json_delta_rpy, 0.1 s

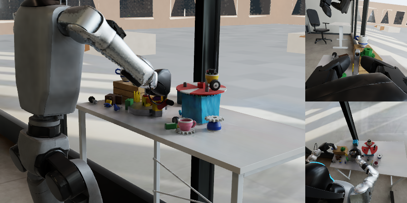R 367 31 122, 19 98 1, 98 -19 7, 18, tips -25 66 124, -24 91 117, -53 38 50. L 327 167 209, -6 -60 -80, 85 -45 27, 36, tips 22 60 122, 25 102 125, 50 39 48. Camera -589 -1060 372, 65 72 -22, 74 -67 1

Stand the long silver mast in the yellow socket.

{"right": {"position": {"x": -0.7, "y": -1.4, "z": 5.8}, "grip": 0.26}, "left": {"grip": 0.45}}
